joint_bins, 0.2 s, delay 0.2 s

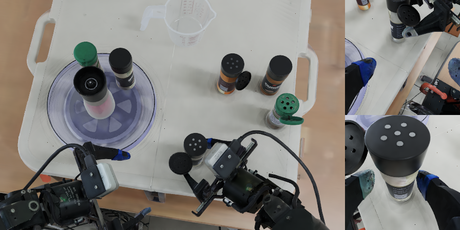R joints 17 33 -65 55 22 18 30, 254 -47 49, 47 78 -41, 86 -52 -1, 50. L joints 7 -44 49 89 -17 -12 -13, 181 38 94, 45 -77 -46, -86 -51 3, 92. Camera 58 -42 911, 29 5 -96, 16 -99 0

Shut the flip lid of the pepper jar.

139 126 120 117 117 141 138 138 120 129 133 123 135 116 122 254
